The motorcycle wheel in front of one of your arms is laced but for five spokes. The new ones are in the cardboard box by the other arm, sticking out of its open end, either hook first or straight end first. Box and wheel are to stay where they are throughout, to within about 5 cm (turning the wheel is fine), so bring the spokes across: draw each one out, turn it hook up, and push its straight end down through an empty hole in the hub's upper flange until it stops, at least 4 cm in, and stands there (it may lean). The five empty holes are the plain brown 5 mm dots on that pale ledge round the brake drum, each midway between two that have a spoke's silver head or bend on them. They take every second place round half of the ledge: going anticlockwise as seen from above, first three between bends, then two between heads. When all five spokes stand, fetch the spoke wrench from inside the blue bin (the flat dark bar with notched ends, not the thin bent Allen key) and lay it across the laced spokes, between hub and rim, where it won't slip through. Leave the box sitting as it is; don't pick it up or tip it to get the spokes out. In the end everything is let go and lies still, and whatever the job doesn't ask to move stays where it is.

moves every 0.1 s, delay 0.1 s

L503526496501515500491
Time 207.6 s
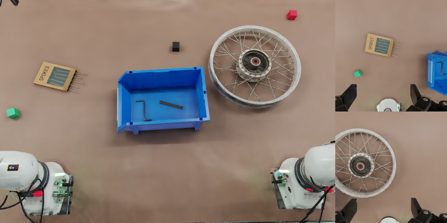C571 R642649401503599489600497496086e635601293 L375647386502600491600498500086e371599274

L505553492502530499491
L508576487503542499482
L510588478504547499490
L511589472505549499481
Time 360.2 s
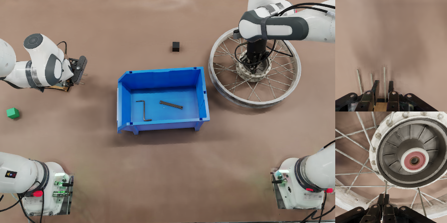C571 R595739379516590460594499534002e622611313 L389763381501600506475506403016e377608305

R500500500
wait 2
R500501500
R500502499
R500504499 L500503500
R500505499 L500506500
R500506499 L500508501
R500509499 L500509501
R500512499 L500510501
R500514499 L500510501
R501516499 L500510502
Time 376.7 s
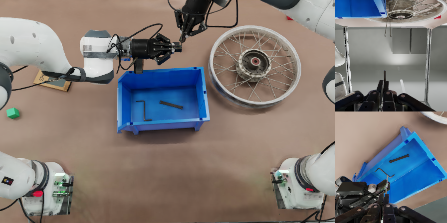C571 R513684381467587462578502437002e609614313 L513693381600501502498501600002e392613309

R502500493 L496503505
R502500493 L496503505
R502500493 L496503505
R502500493 L496503505
R502500493 L496503505
R502500493 L496503505500499500515
R502500493 L496503505500499500515
R502500493 L496502505500499500515
R501499495 L498501502
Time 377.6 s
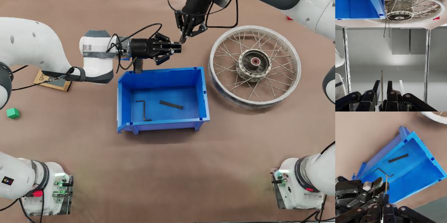C571 R514684379469586461578500438002e609614313 L511694383600501504496501600017e392613309

R500498498 L501499497
R500498501 L504498494
R501499503 L504498493
R501500503 L504498493
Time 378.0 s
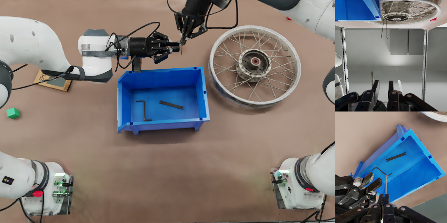C571 R514684378469586460578499438002e609614313 L511695384600501504496501600017e392614309

R501500503 L504498493
R500500503 L504498493
R500500503 L504498493
R500500503 L497498493
R500500503 L490498494
R500500503 L483498495
R500500503 L476498495
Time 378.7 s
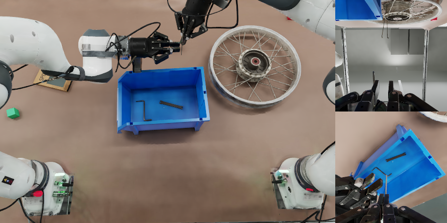C571 R514684379469586460578499438002e609614313 L511694383600501504496501600017e391614309

R500500502 L471498494
R499500502 L468497493
L473495491
L480494490
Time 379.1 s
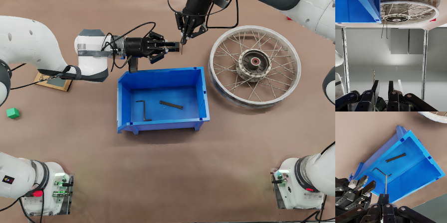C571 R514684379469587460578499437002e609614313 L506696385600500504496502600017e390613310

L486493488
L489493488
L490493489
L490493489
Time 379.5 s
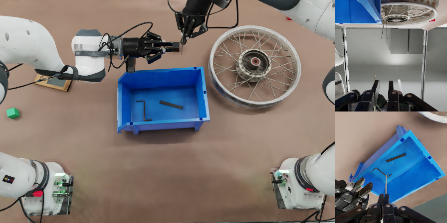C571 R514684379469587461578499437002e609614313 L504695384600500504496502600017e389613309

L490494490
L490494490
L490494490
L490494490
L490494490
L491494491
L493495494
L495497497
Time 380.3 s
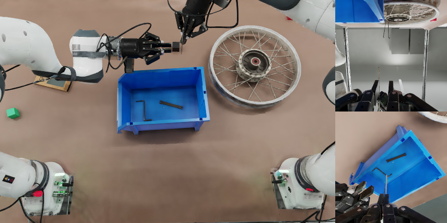C571 R514684379469587461578500437002e609614313 L502694382600501503497501600017e388611307

L498499499
hold
hold
hold
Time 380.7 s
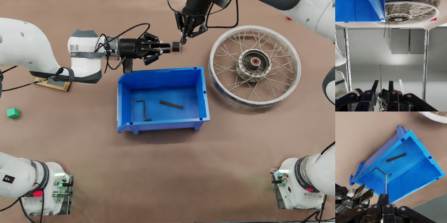C571 R514684379469587461578499437002e609614313 L502694382600501503497501600017e388611306

hold
hold
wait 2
R522506502500495500498 L484503498511502505500
R543512505500490500498 L466505497521504510500
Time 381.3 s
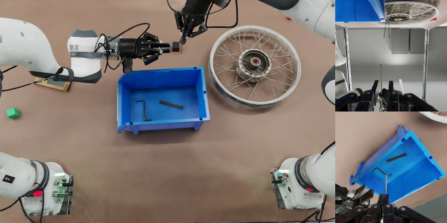C571 R514684379469586460578499438002e609614313 L502694381600501502498498600017e387610305

R562519508501486500498 L450506496533505515500
R573523509501485500498 L441504495541505519500
R578526508501485499498 L439504492546507522500
R579525504501484499498 L440504489548509523500
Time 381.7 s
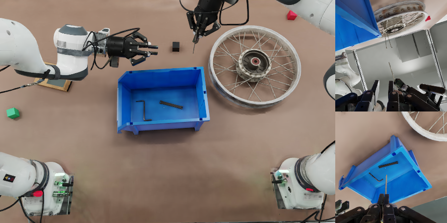C571 R531689384474586455586500449002e612614315 L486698381598518497510461592017e383607300

R578524501502484499498 L442506489548512522500
R578522500502484498498 L442509490547515522500
R578521498503484498498 L442513493546518522500
R578520498502483498498 L442515496545521522500
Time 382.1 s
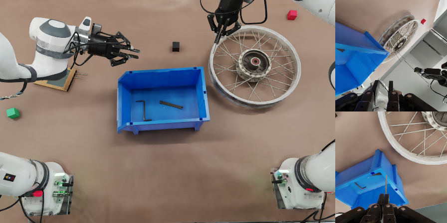C571 R552697388481585452593500463002e617614317 L468701378590542497536428560017e378602288

R578520497502483499498 L442516498544524522500
R578520497502483499498 L443517500543526521500
R578521498502483499498 L444518502541529521500
R578521497502483498498 L444520503539531521500
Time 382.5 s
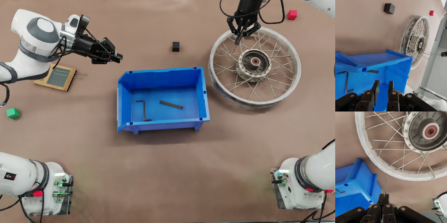C571 R574703391488586450598501479002e621614318 L450708376577564496564424511017e376600281

R577520497501483498498 L444521506537534521500
R576520497501483499498 L445522508535535521500
R576520498501483499498 L446524510532538521500
R576521499501483499498 L446525511530539521500
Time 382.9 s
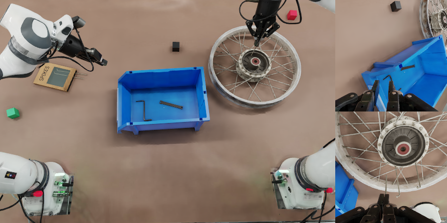C571 R596709393496586449600501494002e624614319 L431717377559581496573445460017e374600279

R572524500501484499498 L447526513527541520500
R567527501502484499498 L448528516525543520500
R547535499502488499498 L450531518523543520500
R528540496502491499498 L453534521521543520500
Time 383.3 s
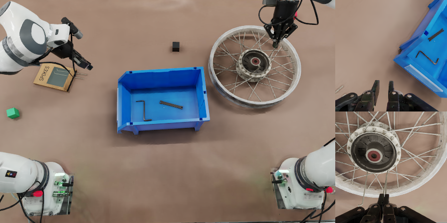C571 R615715395503586449600501507002e628615320 L414725378537593496553475419017e374600281

R514537494501494499498 L456537522518543519500
R508532494501495499498 L458538523515542519500
R506520495502496499498 L462538524513539518500
R506511496502496498498 L466537524511536516500
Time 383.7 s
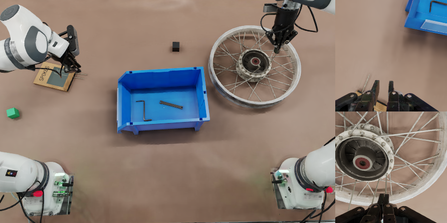C571 R617725395503585448600501509002e628616322 L399736381516599499515496401017e374601286

R506505496502496498498 L473537522510530513500
R506503496502496498498 L479537519508525510500
R506503496502496499498 L487537517507518507500
R506503496502496499498 L492537515505512505500
